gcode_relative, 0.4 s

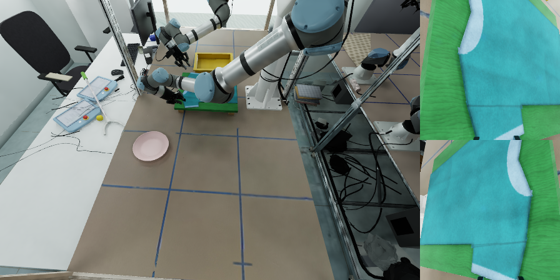R 615 -191 135, -64 31 -71, 74 -1 -67, 40. L 604 198 118, -64 -31 -71, -74 1 67, 40. Camera 367 1124 995, 2 -57 -82, -100 -5 1

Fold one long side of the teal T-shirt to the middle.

T1 G91 G1 X6.2 Y-3.0 Z9.3 A0.0 B0.0 C0.0 S32.1
T2 G91 G1 X6.4 Y2.9 Z9.6 A0.0 B0.0 C0.0 S31.7
